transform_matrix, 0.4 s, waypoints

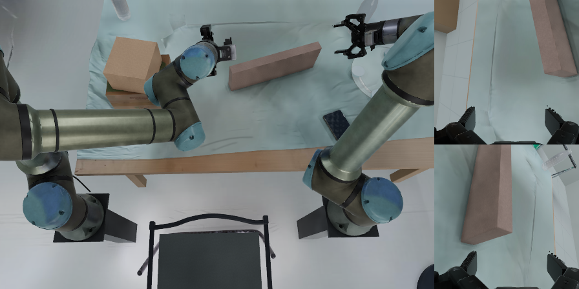R 616 -459 144, 42 68 -60, 67 22 71, 87. L 499 1 237, 72 -11 -68, -69 -10 -71, 87. Camera -157 -16 993, 39 1 -92, -1 -100 -1
right matrix: -0.615 0.670 0.416 0.616 0.697 0.215 0.684 -0.459 0.369 0.711 -0.599 0.144; gripper: 0.087
left matrix: -0.010 -0.693 0.721 0.499 -0.990 -0.096 -0.106 0.001 0.142 -0.715 -0.685 0.237; gripper: 0.087

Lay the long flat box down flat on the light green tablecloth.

right matrix: -0.611 0.673 0.416 0.616 0.698 0.211 0.685 -0.460 0.373 0.709 -0.599 0.144
left matrix: 0.050 -0.677 0.735 0.482 -0.970 -0.208 -0.125 -0.031 0.237 -0.707 -0.667 0.221
